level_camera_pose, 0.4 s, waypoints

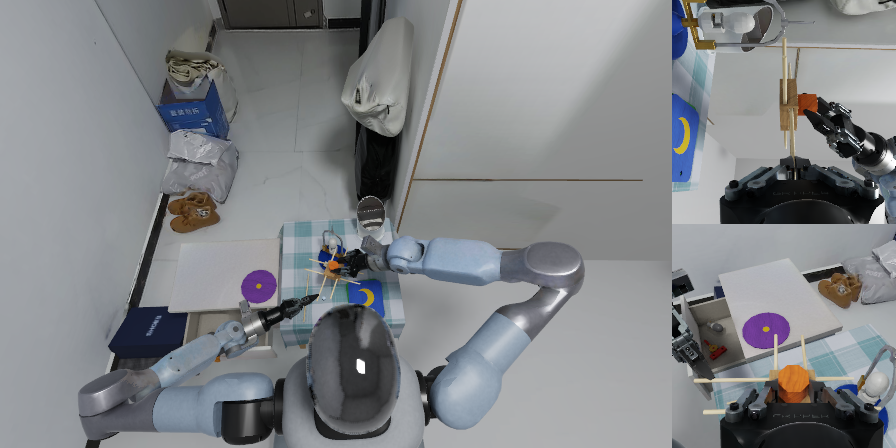R -25 1076 515, -67 71 22, 32 1 95, 32. L -83 1103 424, 90 0 45, 0 -100 1, 3. Camera 1327, -1 84 54, 100 2 0
R494769379433571522532501595032 L479776356590500545500400501003

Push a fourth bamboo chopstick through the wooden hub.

R494769379433571522533501595000 L480776360589500545500400501000
